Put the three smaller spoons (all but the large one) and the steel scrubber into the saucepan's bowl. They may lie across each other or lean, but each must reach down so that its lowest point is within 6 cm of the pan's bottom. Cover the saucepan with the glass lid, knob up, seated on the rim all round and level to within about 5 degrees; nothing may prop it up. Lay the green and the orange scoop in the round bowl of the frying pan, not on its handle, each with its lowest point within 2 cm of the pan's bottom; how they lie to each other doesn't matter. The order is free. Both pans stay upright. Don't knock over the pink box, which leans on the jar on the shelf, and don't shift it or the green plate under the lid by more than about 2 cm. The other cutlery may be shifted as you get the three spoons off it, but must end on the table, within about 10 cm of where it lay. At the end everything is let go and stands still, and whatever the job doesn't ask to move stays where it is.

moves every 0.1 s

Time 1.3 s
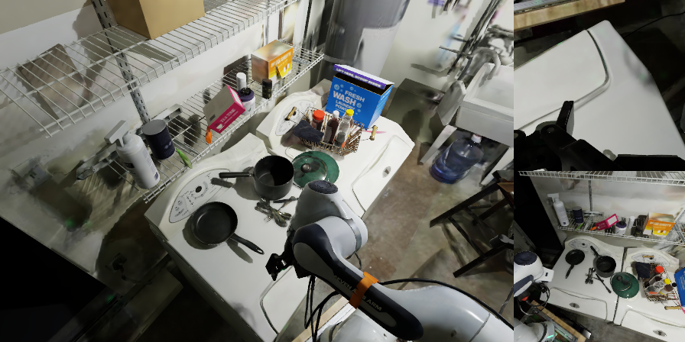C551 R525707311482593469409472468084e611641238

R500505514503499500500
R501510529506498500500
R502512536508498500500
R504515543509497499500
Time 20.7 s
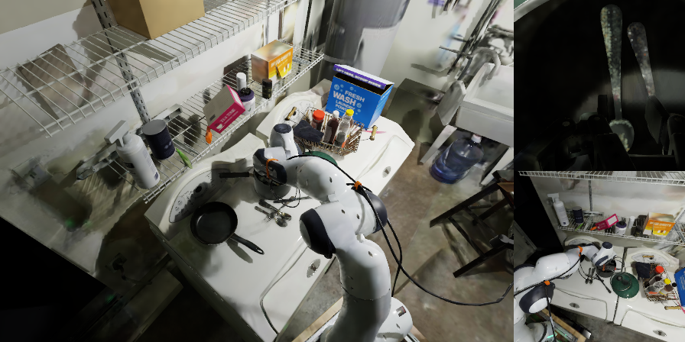C551 R520756438494600505446500416033e557648328

R498507502501499503500
R499504501
hold
R499498500
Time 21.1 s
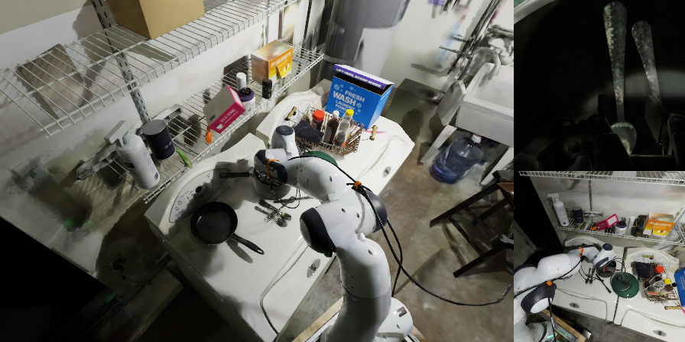C551 R519758439491599505447500415033e557649329

R499498500
R499498500
R500498500
R500498500
R500498500
R500498500
R500498500
R500498500
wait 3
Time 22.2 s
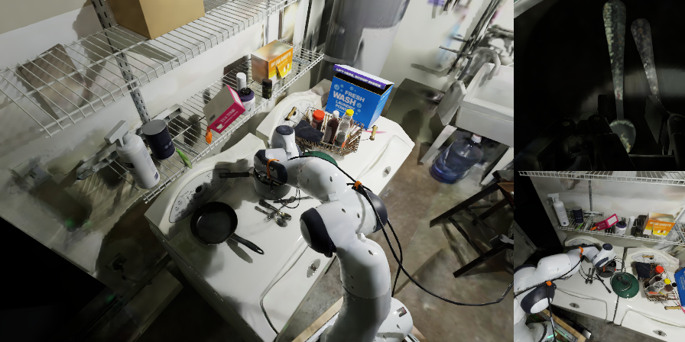C551 R519758439491599505447500415033e557648328

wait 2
R500483499
R500466499
R501446498
R502432496
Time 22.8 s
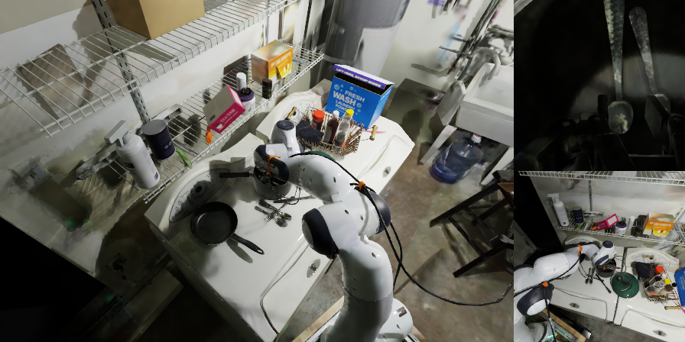C551 R518748440490599506447500415033e558646326

R507428487
R512431479499501499500
R519453467501502501500
R523473457503503503500
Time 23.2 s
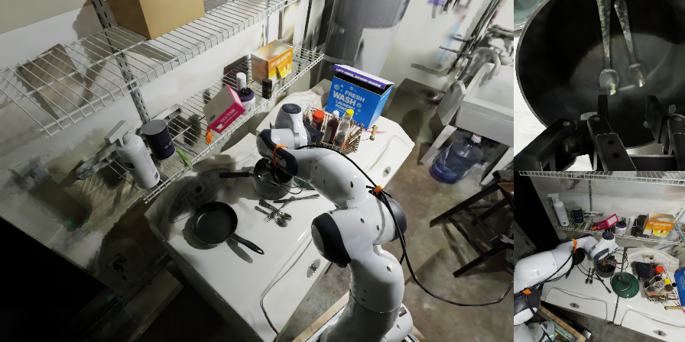C551 R519728436486599508447499415033e563639318

R526491449504503504500
R525504446505503506500
R524511444506502507500
R523515444506502508500
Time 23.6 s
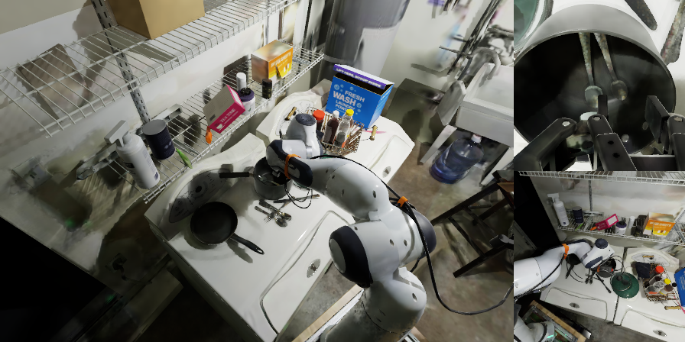C551 R525727424481597512445500417033e569631305

R523518445506501508500
R522519446506501508500
R521519450506501507500
R517514462505500505500
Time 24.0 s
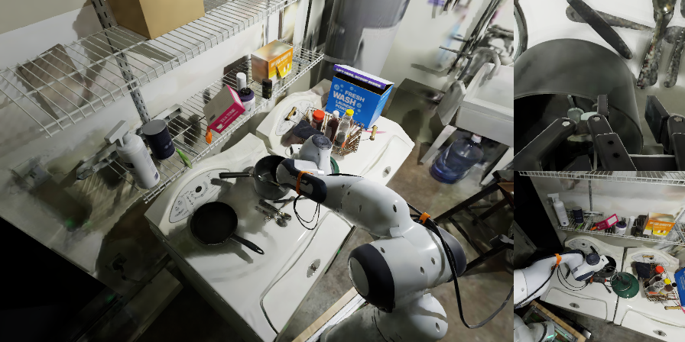C551 R531733411474595517443499418033e576627294

R514512468505500504500
R512510474504500504500
R511510477504500503500
R510509480504500503500
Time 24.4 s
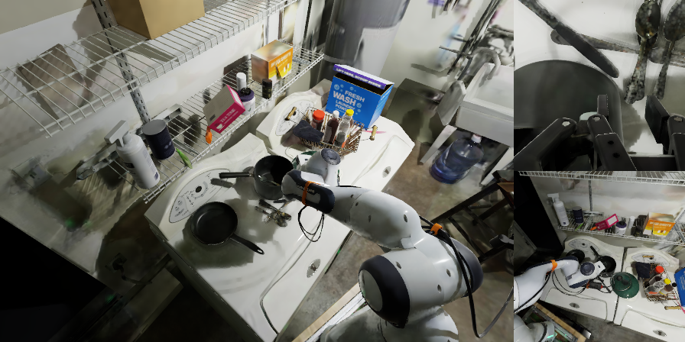C551 R534737404470593519443499418033e579626288

R508507484504500502500
R507505486503500502500
R505504488503500502500
R505503490503499502500
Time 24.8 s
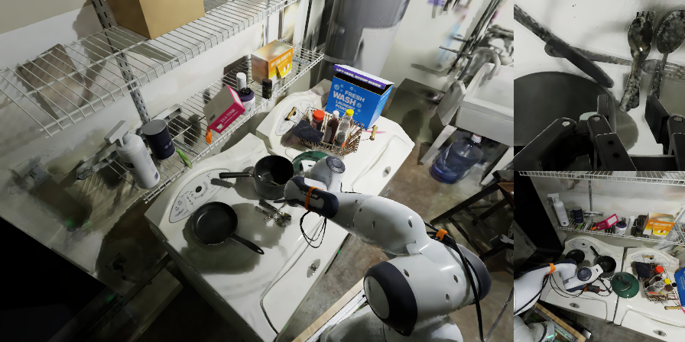C551 R536739400469593521442499418033e580625285

R504503490503499502500
R504503491
R503502493
R502500495
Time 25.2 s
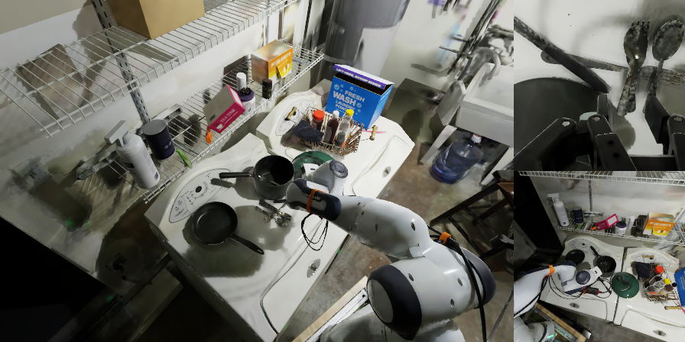C551 R537740398468592522443499418033e581625284

R501499497
hold
hold
hold
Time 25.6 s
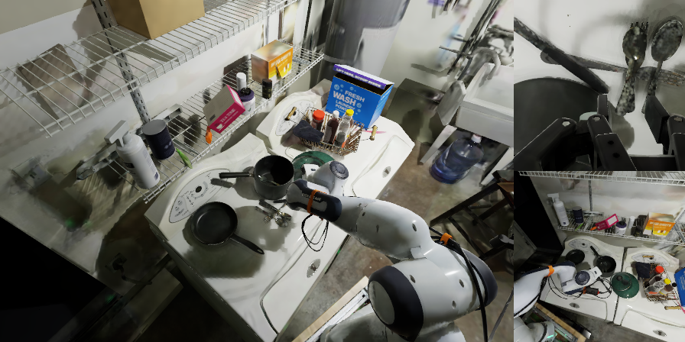C551 R537740398467592522443499418033e582625283

hold
hold
hold
hold
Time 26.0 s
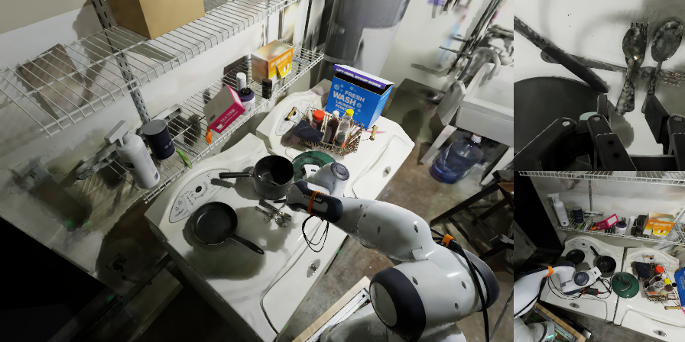C551 R537740397467592523443500418033e582625282

hold
hold
hold
R493511502496500497484
R487521502491500494484
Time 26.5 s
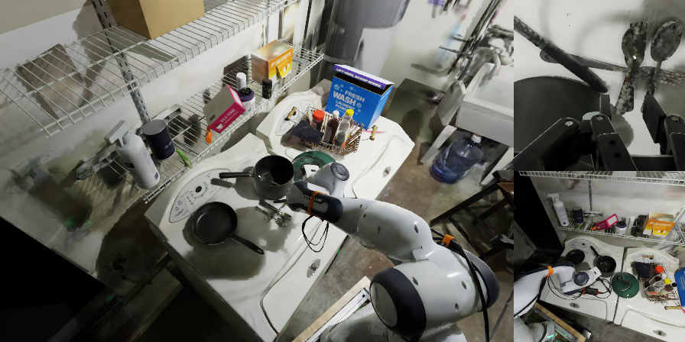C551 R536740397467592523443500418024e581625283

R481534504486499490487
R478541506483499488500
R482535509485500489500
R486534511489501491500
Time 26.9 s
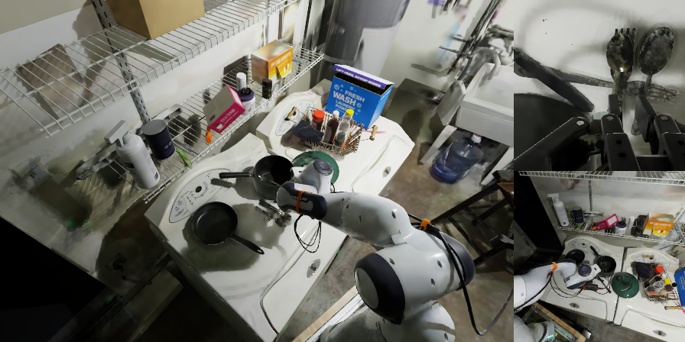C551 R531749396474596512445496416016e576626291

R491531510492502493500
R494525507493502495500
R496522507495502496500
R496519507496502497500
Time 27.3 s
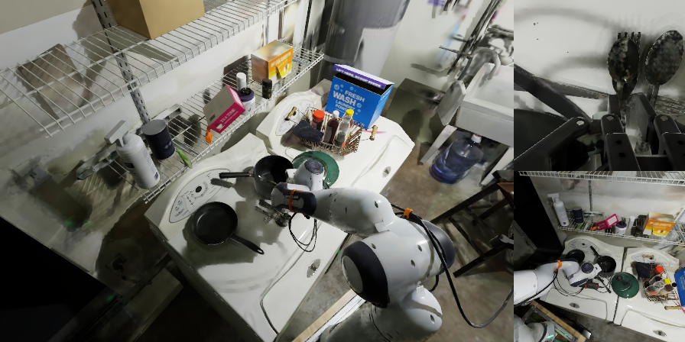C551 R529756397477597508445494417016e572628298

R496516506497502497500
R495515506498502498500
R494515507498502498500
R494514507
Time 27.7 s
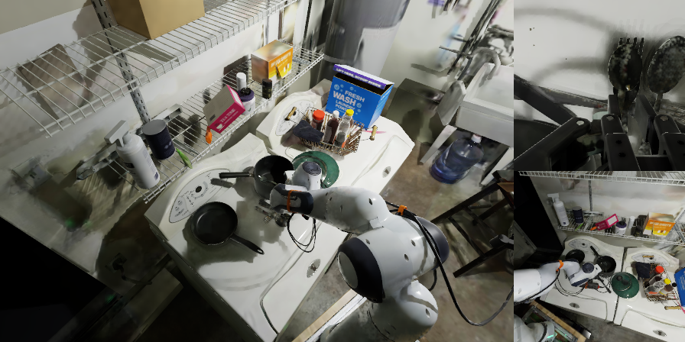C551 R529759397478597507445494417016e571629300

R494515507
R494515507
R494512507
R494509507
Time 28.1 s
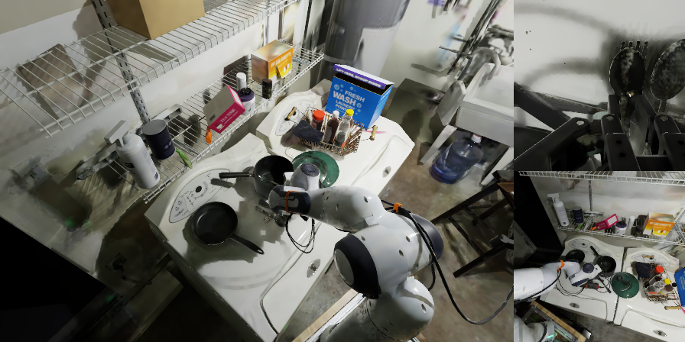C551 R529762397479598507445494417016e570630302

R495507507
R495505507
R495505506
R496505505
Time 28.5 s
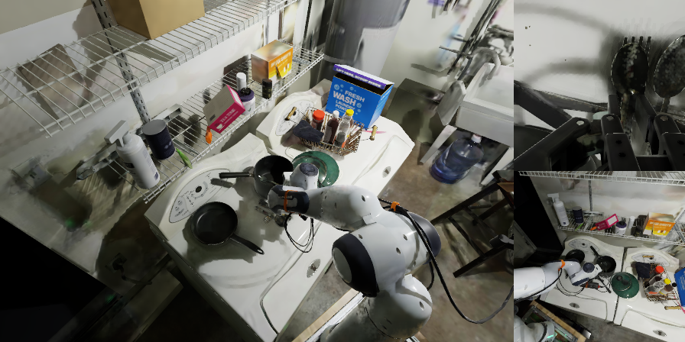C551 R528762398479598507445494417016e569630303

R498504504
R500502502
R501503500
R502503499
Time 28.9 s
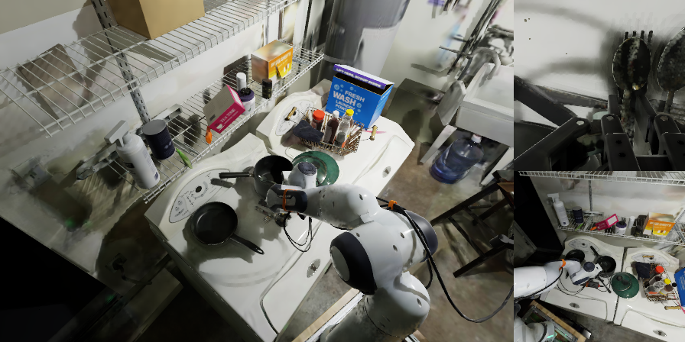C551 R527762399479598507444494418016e568631304

R502503498
R502503498
R502503498
R502503498
R502503498
R502502498
R502502498
R502502498499499500484
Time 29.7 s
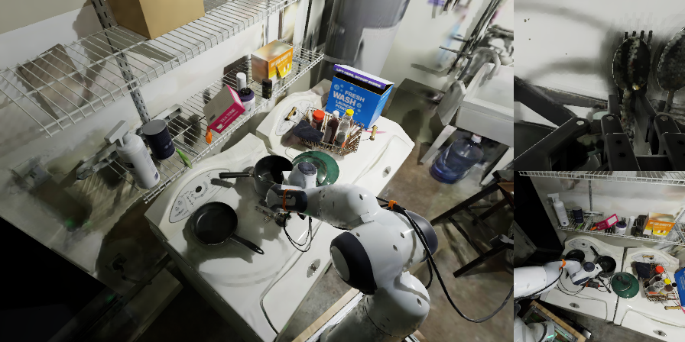C551 R527762399479598507443494418014e568631304

R502502498499499500484
R503503498499500500488
R502503498499499500494
R501503497499499500494
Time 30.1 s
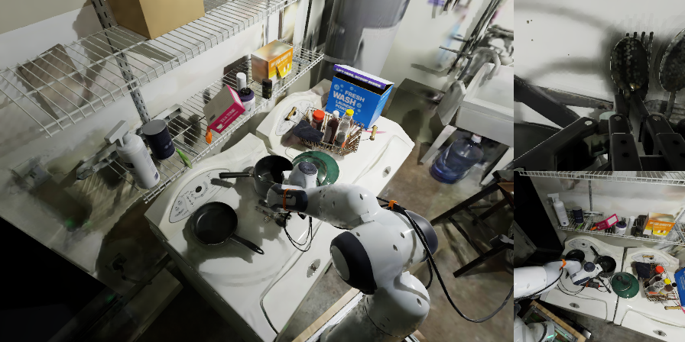C551 R527762400479598507443494418006e568631304

R501503497499499500494
R501503497
R501503497
R501503497
R501503497
R499492496
R497482495
R496463493
R495445491
R496426492
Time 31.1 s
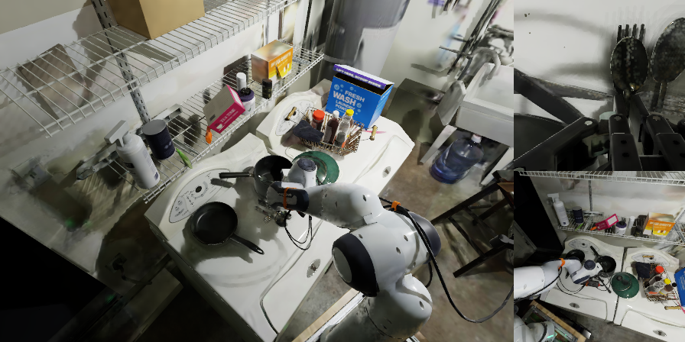C551 R526757399480598505443492418006e570630302

R498414493
R501410492
R504411493
R505435493
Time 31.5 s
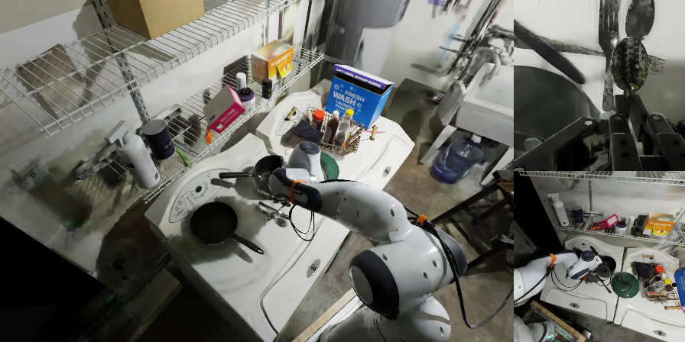C551 R524736399478598505444492418006e575627292

R506458494
R506478494
R505488495
R505490496
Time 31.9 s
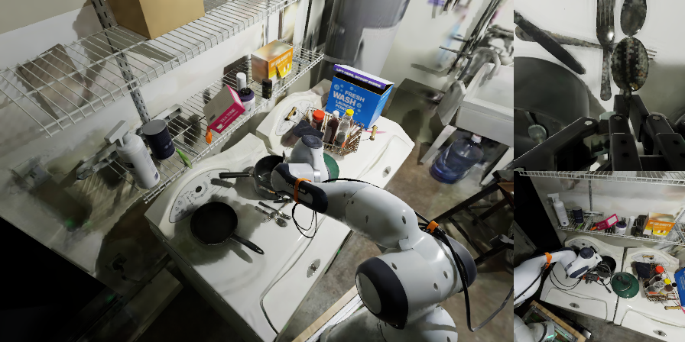C551 R525730398479598505444492418006e577626289

R504489496
R502490497
R500492497
R499496497
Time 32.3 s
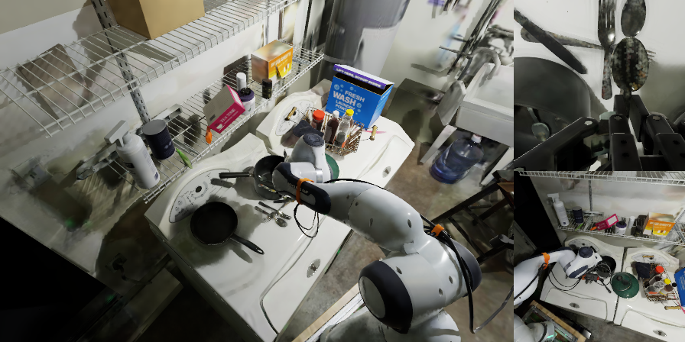C551 R526727398479598506444493418006e578626287

R498500498
R499503499
R500504499
R500503500
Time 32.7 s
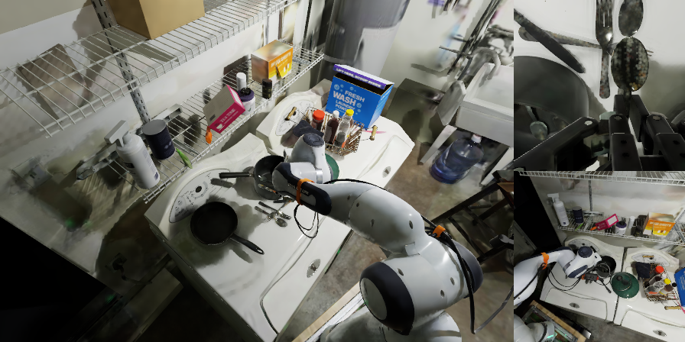C551 R526727397479598506444493418006e578626286

R500503500
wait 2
R500501502
R500500502
R500500502
R499496517499500496494
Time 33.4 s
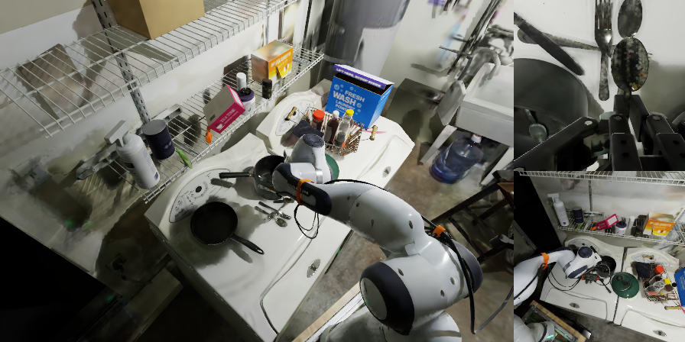C551 R526727397480598505444493418006e578626287

R499493531497499492494
R498492532496499492494
R497492540494499490494
R497492546493499488494
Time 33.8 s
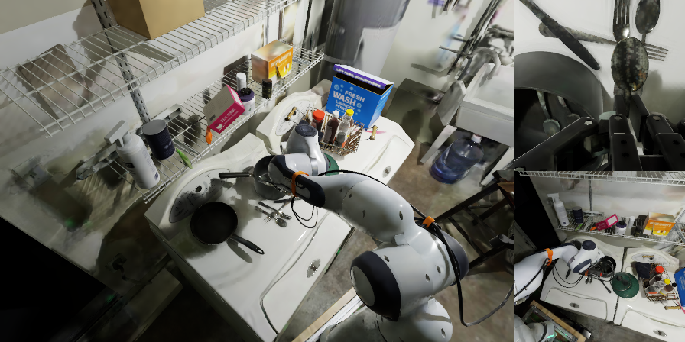C551 R526725404487599504444496417006e574627294

R497491550492498487494
R496490554492498487494
R496491556491499486494
R496492556491499486494
